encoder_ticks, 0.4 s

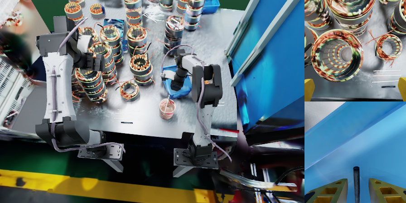R joints 12 124 90 -54 -7 -66, 399 -122 26, 1 13 -99, 98 -20 -1, 22. L joints 12 77 97 -83 6 10, 278 273 318, 47 1 -88, 1 -100 -1, 94. Camera -177 -14 878, 48 2 -88, 8 -100 2
2189,3454,3068,1436,1974,1302,22,2183,2924,3150,1108,2112,2167,94

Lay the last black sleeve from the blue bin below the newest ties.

2189,3454,3058,1440,1974,1302,22,2183,2924,3150,1108,2112,2167,94
